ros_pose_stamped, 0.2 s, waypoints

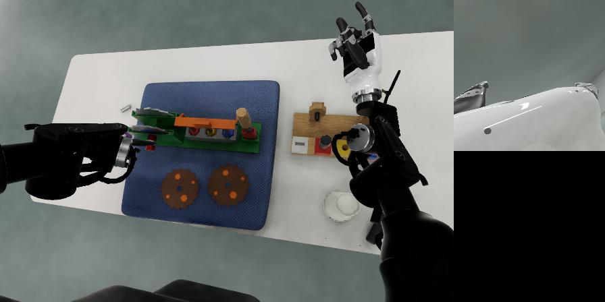R 637 -220 274, 59 40 70, 80 -35 -48, 96, tips -34 81 226, -22 195 195, -40 120 159, -60 125 150, -80 130 142. L 378 229 116, 47 -30 -83, 1 94 -34, 22, tips 36 125 222, 32 164 207, 41 123 159, 61 128 151, 82 135 145. Camera 228 -136 745, 22 23 -95, 14 -97 -20
right_pose: {position: {x: 0.6368, y: -0.2197, z: 0.2736}, orientation: {x: -0.386, y: 0.030, z: -0.724, w: 0.571}}
right_gripper: {position: 0.0960}
right_thumb: {thumb_x: -0.0336, thumb_y: 0.0813, thumb_z: 0.2258}
right_index: {index_x: -0.0216, index_y: 0.1946, index_z: 0.1953}
right_middle: {middle_x: -0.0395, middle_y: 0.1199, middle_z: 0.1585}
right_ring: {ring_x: -0.0601, ring_y: 0.1249, ring_z: 0.1500}
right_little: {little_x: -0.0802, little_y: 0.1299, little_z: 0.1420}
left_pose: {position: {x: 0.3776, y: 0.2288, z: 0.1163}, orientation: {x: -0.037, y: 0.956, z: -0.169, w: 0.238}}
left_gripper: {position: 0.0221}
left_thumb: {thumb_x: 0.0362, thumb_y: 0.1247, thumb_z: 0.2223}
left_index: {index_x: 0.0321, index_y: 0.1644, index_z: 0.2074}
left_middle: {middle_x: 0.0410, middle_y: 0.1228, middle_z: 0.1593}
left_ring: {ring_x: 0.0614, ring_y: 0.1279, ring_z: 0.1511}
left_little: {little_x: 0.0818, little_y: 0.1347, little_z: 0.1448}

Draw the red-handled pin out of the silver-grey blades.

left_pose: {position: {x: 0.3754, y: 0.2272, z: 0.1154}, orientation: {x: -0.037, y: 0.956, z: -0.169, w: 0.238}}
left_gripper: {position: 0.0000}
